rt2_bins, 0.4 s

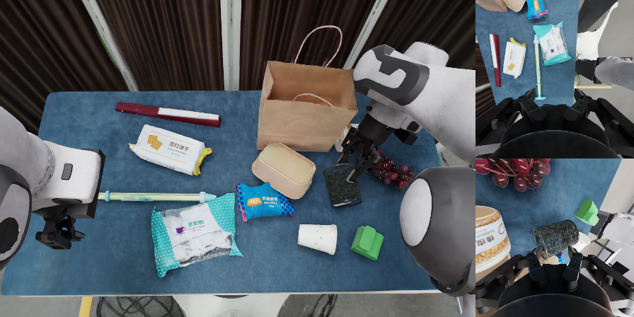R 491 -303 89, -52 36 -78, -85 -11 52, 59. L 328 252 316, 0 2 -100, -100 1 0, 85. Camera 190 -12 869, 39 -1 -92, 0 -100 1

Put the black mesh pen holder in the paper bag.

0 116 127 139 119 127 134 77 128 128 128 128 128 128 0
